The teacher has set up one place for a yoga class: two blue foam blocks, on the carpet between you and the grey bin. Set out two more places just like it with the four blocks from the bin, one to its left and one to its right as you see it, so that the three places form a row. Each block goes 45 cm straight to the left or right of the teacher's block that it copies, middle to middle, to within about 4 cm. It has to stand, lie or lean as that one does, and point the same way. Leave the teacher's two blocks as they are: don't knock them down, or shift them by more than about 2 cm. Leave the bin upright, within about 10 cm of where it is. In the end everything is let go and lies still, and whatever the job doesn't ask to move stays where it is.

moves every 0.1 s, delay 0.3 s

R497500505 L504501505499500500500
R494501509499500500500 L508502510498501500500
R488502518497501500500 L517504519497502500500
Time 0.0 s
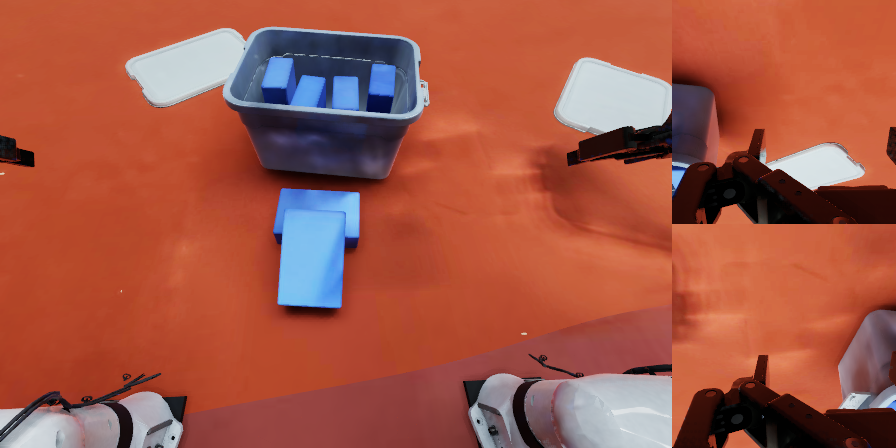C560 R603585329497588547400500495088e593539180 L383580321498586550400501495087e400540170

R485501523496501500500 L521504524496502500500
R483501528496501500500 L524505527495502500500
R482501528496500500500 L523504528495502500500
R482502528496500500500 L524504528496502500500
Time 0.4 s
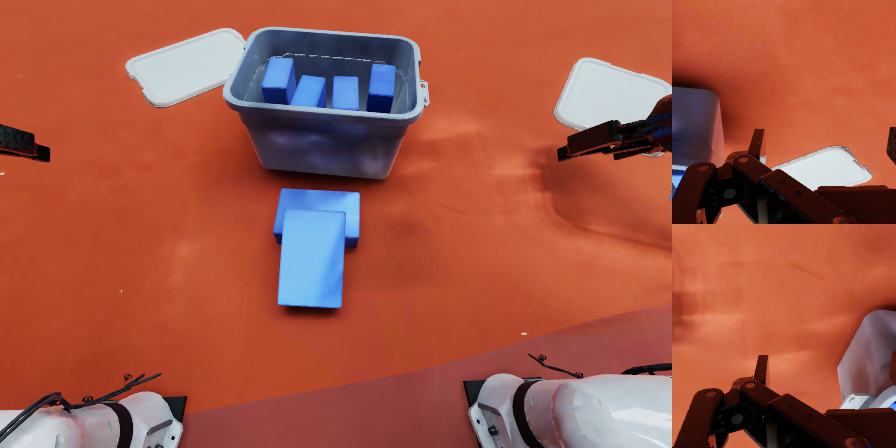C560 R600586333498589545400500495088e594534184 L387582325499588548400500497087e399535175

R481502528496501500500 L524505527496501500500
R482502528497502500500 L524506526496501500500
R482502527497501500500 L523505527496502500500
R482503527497501500500 L524505527497502500500
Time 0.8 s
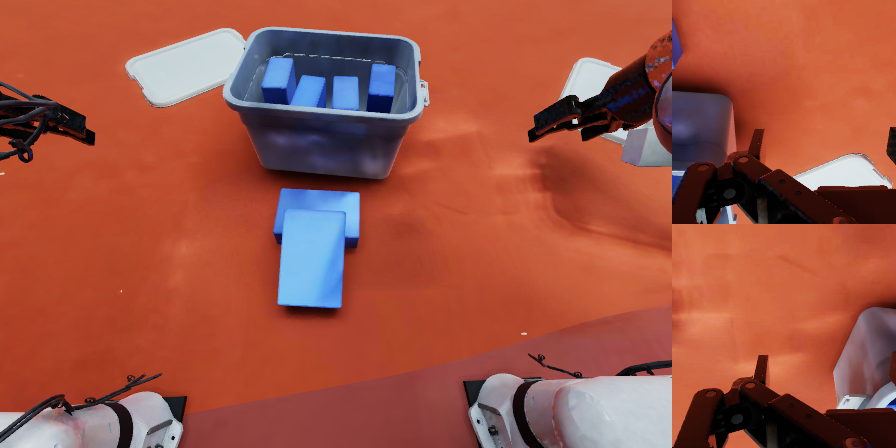C560 R594587343498592540400500495088e594524197 L395584335500591542400500500087e397526187

R482503528497501500500 L524505526497501500500
R481503528497501500500 L524506526497501501500
R482503528497501500500 L524506527496502501500
R483503527497501500500 L524506527497502500500
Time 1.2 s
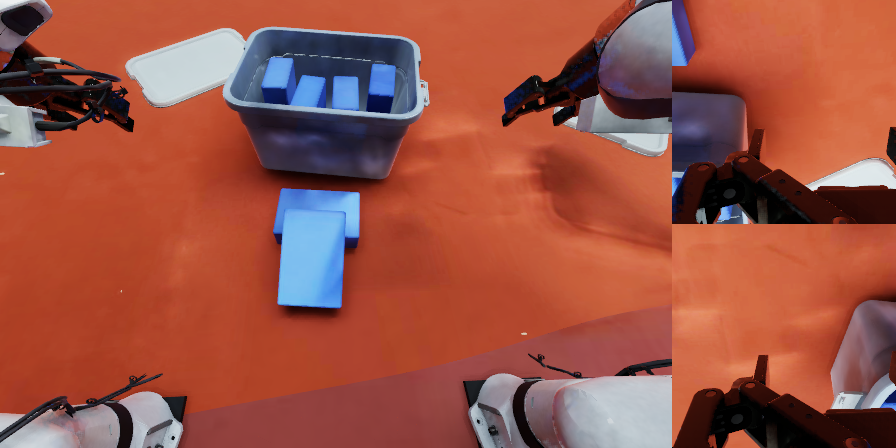C560 R586589355499594535400500497088e593517213 L406587346500593537400499502087e398518203

R483503527497501499500 L524507527497501500500
R482503527497502499500 L524507526497501500500
R482504527498502499500 L524507526497501500500
R483504528498501499500 L524506526497501500500
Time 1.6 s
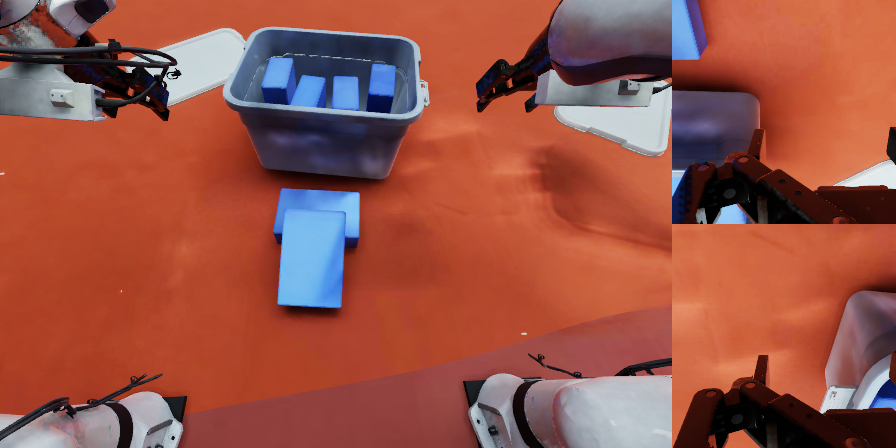C560 R578591366499595531400499498088e591513227 L416590357500595532400499505087e400514218

R484504527498501499500 L524506525497502500500
R483504528498502500500 L525507526497502500500
R482504527498502500500 L524508526497501500500
R483505527498502499500 L523507526
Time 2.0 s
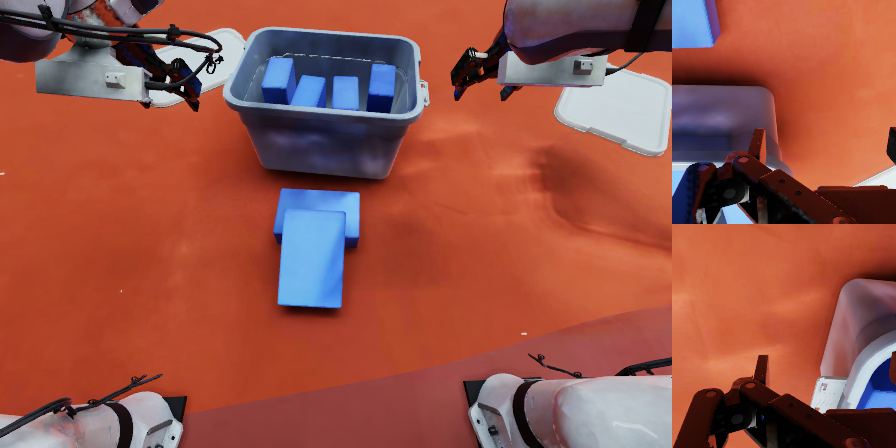C560 R571593377500596529400500500088e590512241 L425593367501596529400499507087e402512232

R483504527 L524506525498501501500
R482504528498501499500 L524507525498501501500
R482505527498502500500 L524508526497501501500
R483505527 L523508526
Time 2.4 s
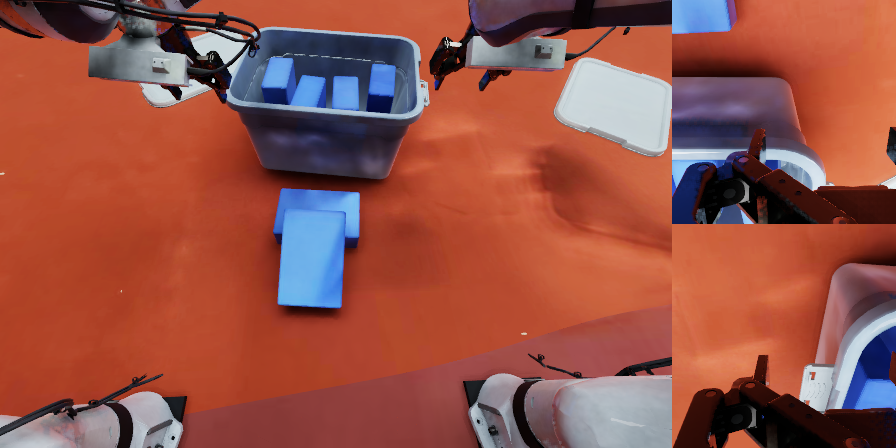C560 R565594387501596526400500502088e589514253 L434596376501597526400499508087e405513244

R483506527499502499500 L523507526498501501500
R482506527 L524507525
R482506528499502499500 L524508526499502500500
R483506528 L524509526
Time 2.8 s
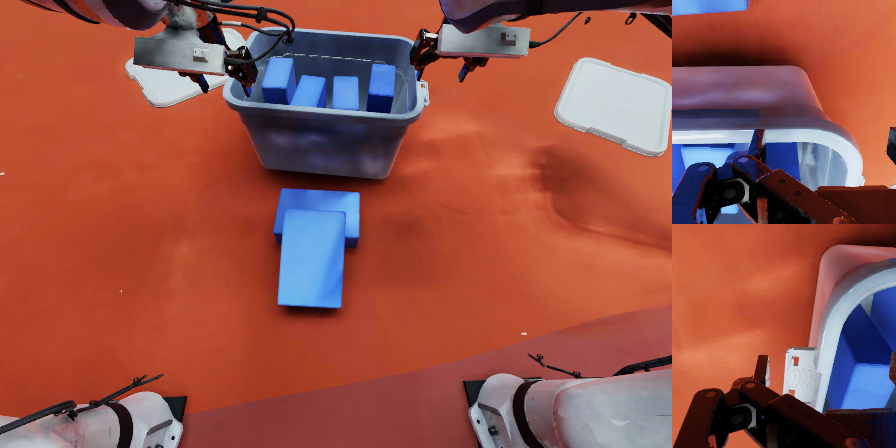C560 R557597399502597524400501504088e588518268 L445600388501597523401499510087e409518260

R484507527499502499500 L523509525
R482507527 L524508525499501501500
R482508527500502500500 L525508525
R484509528 L525508525
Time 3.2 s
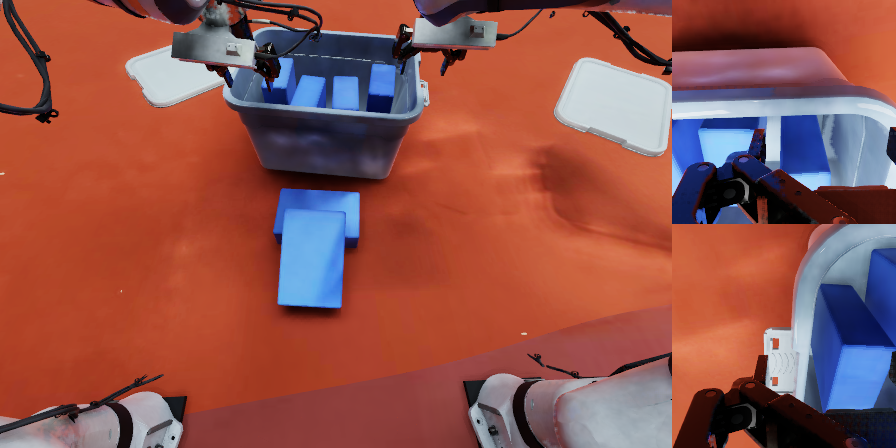C560 R551600408503597523400502506088e586523279 L454603397502598522401499513087e412523270

R486510527500502500500 L524509525500501500500
R485511527500503499500 L524509524
R485511527 L524509525501502500500
R487511524501502500500 L523509523
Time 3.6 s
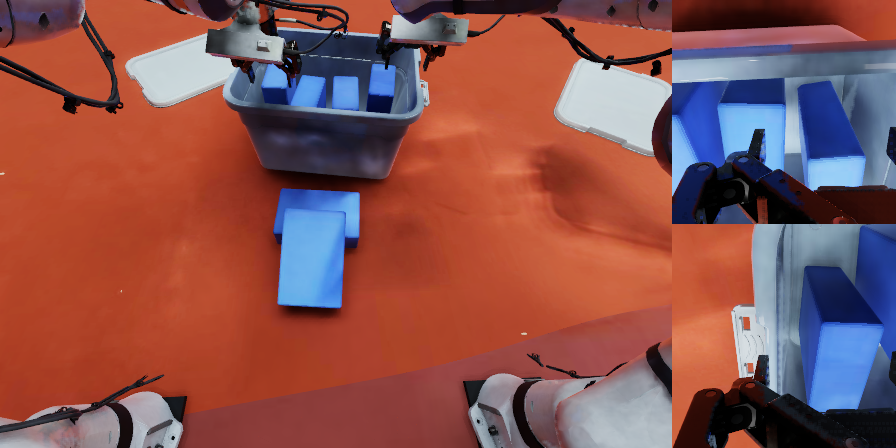C560 R543604420503597523400501509088e582533292 L465607408502598521401499514087e418533283

R491510521 L520508519501501499500
R495507515 L514505514
R496506511501501500500 L510503511
R496506509 L510503509501501500500
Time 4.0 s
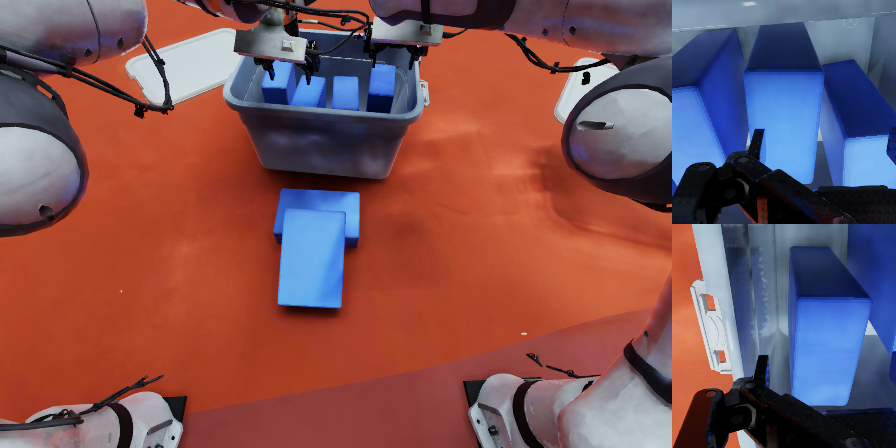C560 R537609430504597524401501512088e578543302 L475611417503597522401499516087e423543292

R497506508 L510504509
R497505508 L507504507
R498503506 L506502506
R499503505500501500500 L505501505501500500500
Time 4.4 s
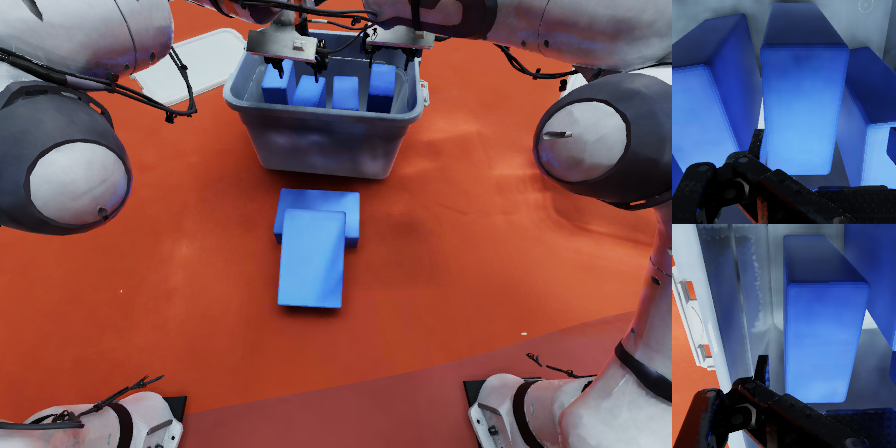C560 R536612435504597525401501513088e576549305 L479613421504597523401500517087e426551296

R499503505 L506502505
R499503504 L504503504
R498503504 L504502504
R499502503 L503501503
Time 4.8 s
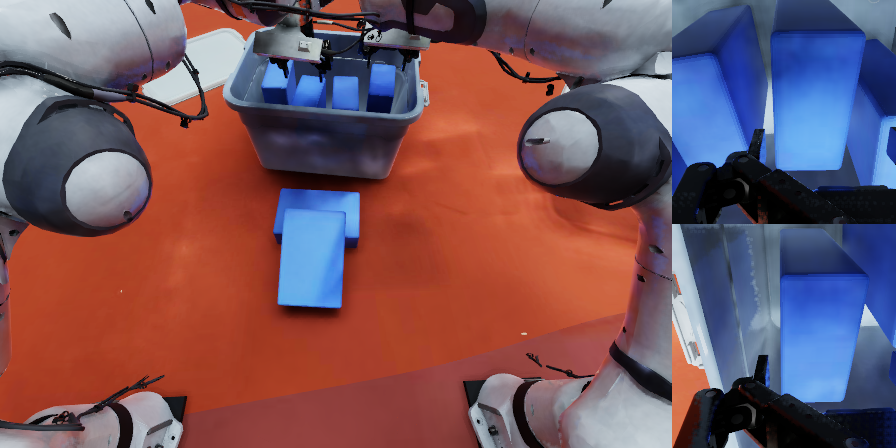C560 R535614437504597525401500513088e575553308 L482614424504597524402500517087e428555298

R499501502 L501500502
Le500498499
hold
hold
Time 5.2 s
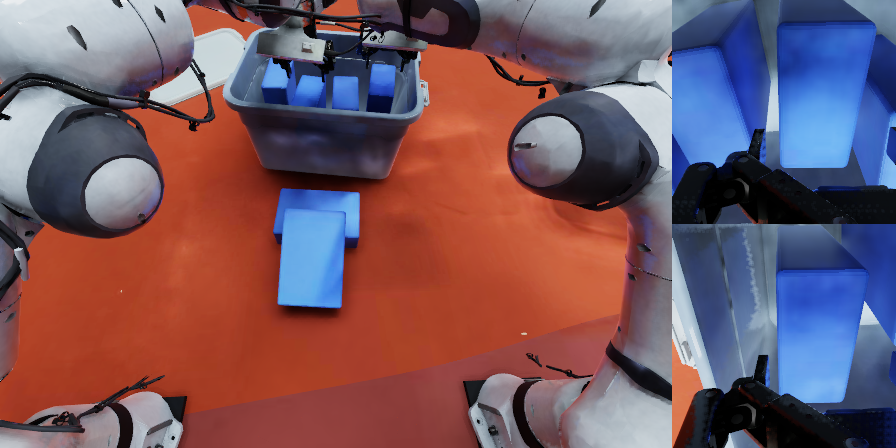C560 R534615438504597525401500514088e574555309 L483615425504597525402500517087e429558299

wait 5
R500512501 L500511499
R500523501501501500500 L501522499
R500528502 L501528501
R500522502 L501522502
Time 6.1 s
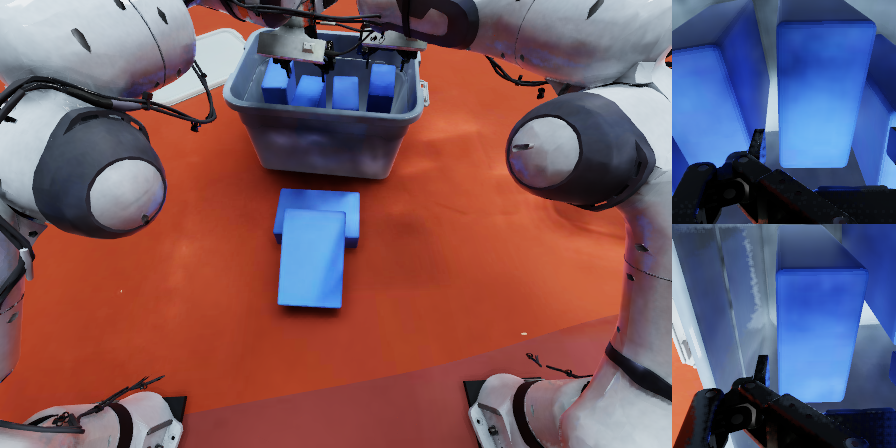C560 R534615438504597525401501514088e574555309 L483615425504597525401500517087e429558300

R500514501 L500515503
R500509502 L500509502
R500509502 L500508502
R500507501 L500508501
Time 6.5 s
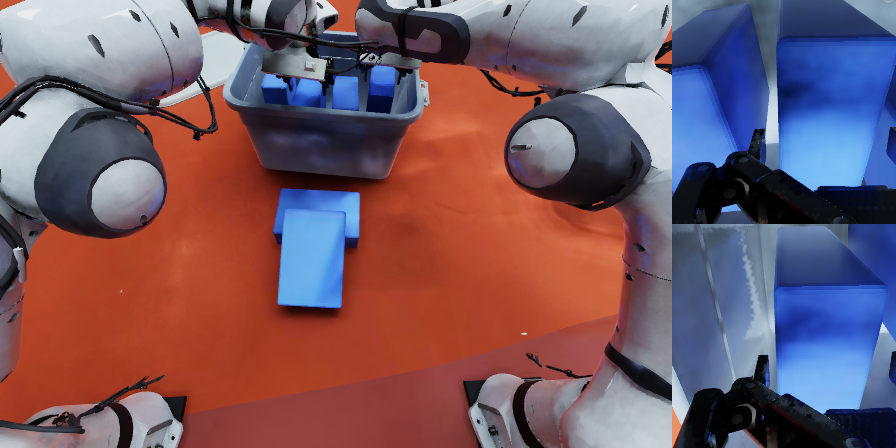C560 R534625439504597525401501514088e574556309 L483625425504597524401500517087e429559300

R500508501 L500509501
R500508501 L500509502
R501508501 L500507502
R500505500 L500505502
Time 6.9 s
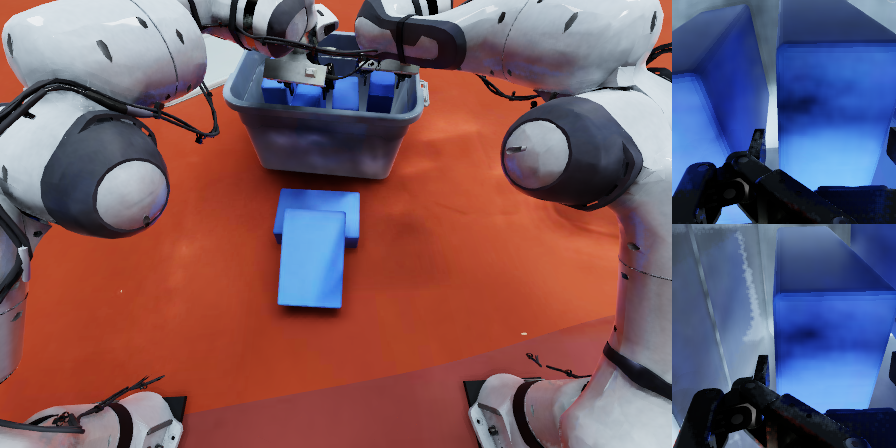C560 R534628439504597525401501514088e574557310 L483628425504597524401500517087e429560300

R500504501500500500460 L500504502501500500460
R500504501500500500460 L500504502501500500460
R500503501500500500460 L500503501501500500460
R500501500500500500460 L500502500500500500460
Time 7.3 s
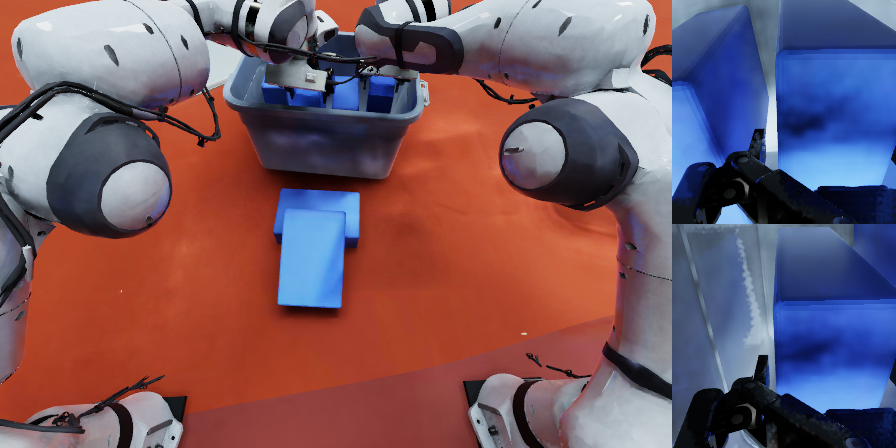C560 R535631439504597525401501514087e574558310 L483631426504597524401500517086e429560301

R500501500500500500460 L500501500500500500460
R500501500500500500460 L500501500500500500460
R500495500500500500460 L500495500500500500460
R499490500 L500489500
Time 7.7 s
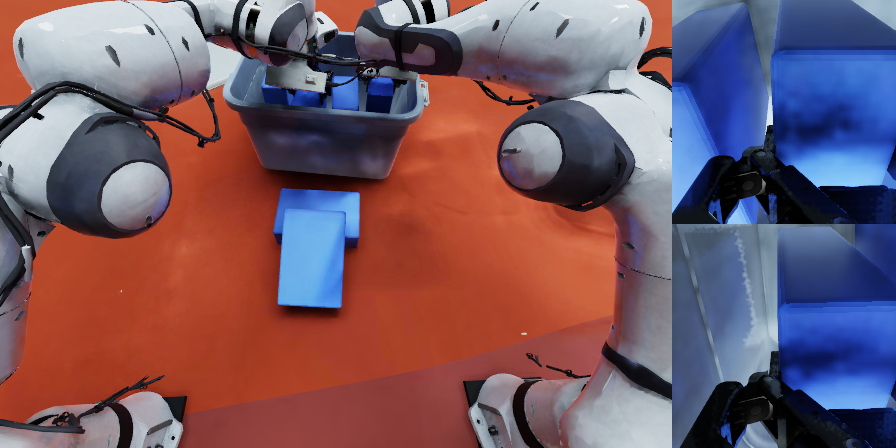C560 R535632440504597525401501514071e574559311 L483632426504597525401500517071e429560301

R500478500 L500474500
R500471499 L499463499
R502459496500500502490 L496451498501500498490
R502452493 L493446497501499497490
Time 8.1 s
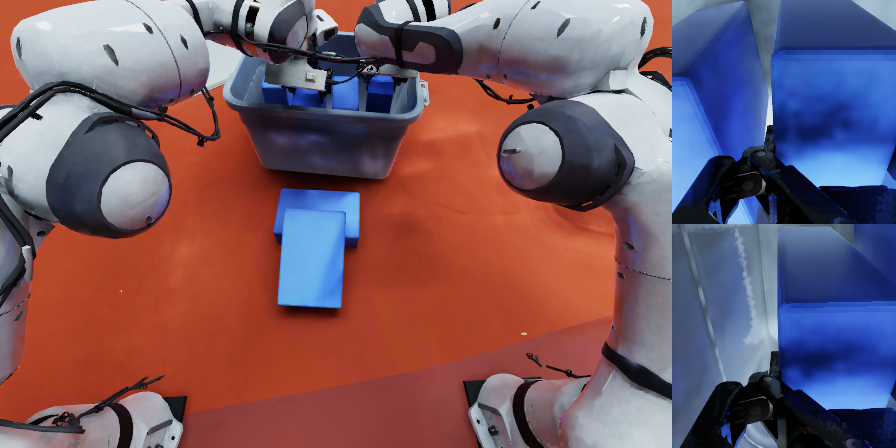C560 R535630440505597525401501514071e574558310 L483629426504597525401500517071e429560300

R505448490500499503490 L489443494501498496490
R507449488500498504490 L487443492501498496490
R510451487501498505490 L487445490502498494490
R512452484501499505490 L485447489501498494490
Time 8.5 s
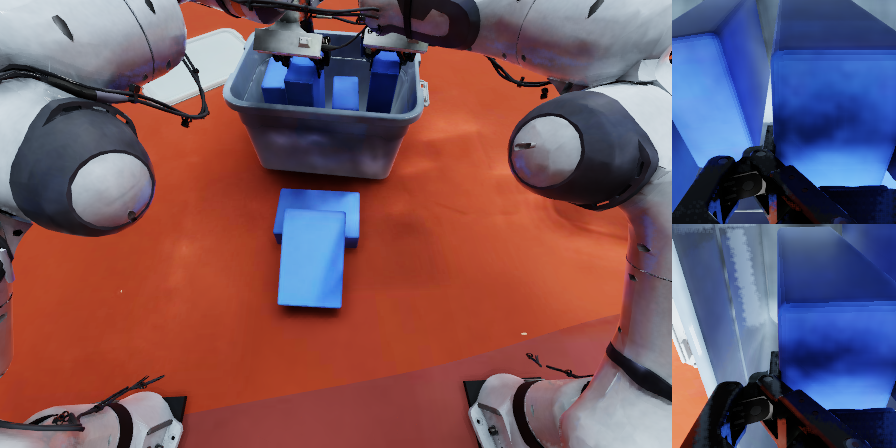C560 R535613439503597526401499514071e575553308 L481609426507596527401502515071e427554298

R511452481501499505490 L481448488501500493490
R511453481501499505490 L481449489502501492490
R514456481502499506490 L478457491503502493490
R514457481502499507490 L477463493503502494490
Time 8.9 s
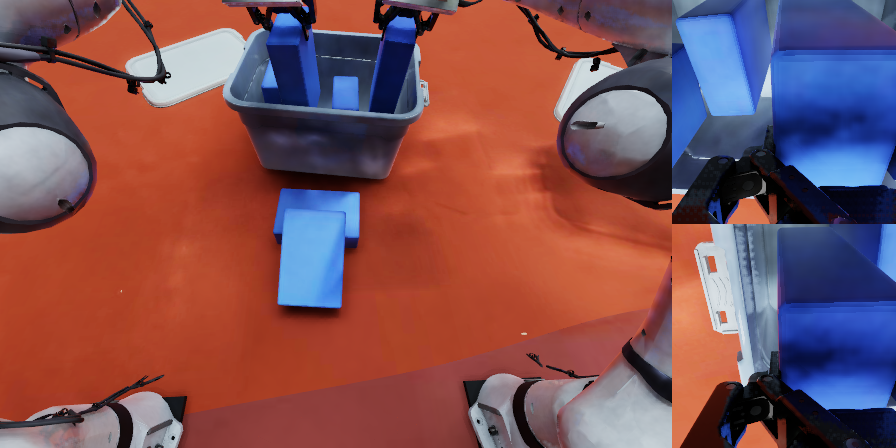C560 R539592433496596528401493512071e579543301 L475586422513595530401510512071e422543292

R514463481502500508490 L479471494503502495490
R513467483502500507490 L479474495503502496490
R513474485502499507490 L476477492502503497490
R513475485503499507490 L476478490502503496490
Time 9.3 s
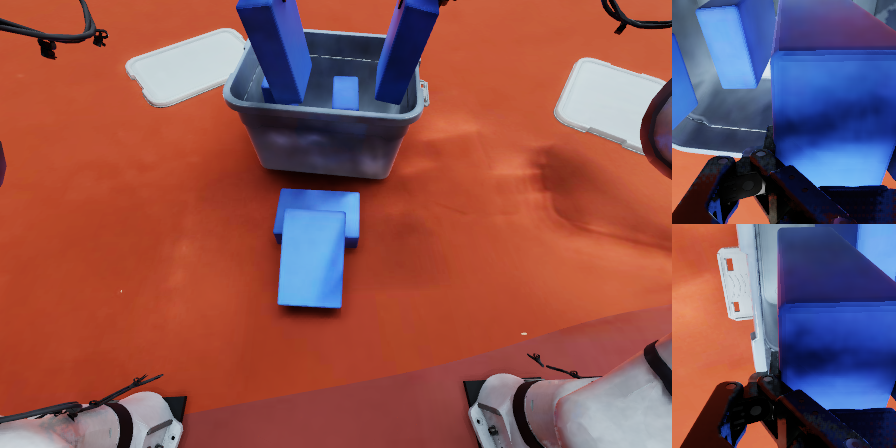C560 R545573426488595530402484512071e585532292 L466568419522592533403518515071e415534285

R518480484502500506490 L473484486500502496490
R521484482502500506490 L472487483499502496490
R521487482501499506490 L474490483499502496490
R523492483501499506490 L473493482498502495490
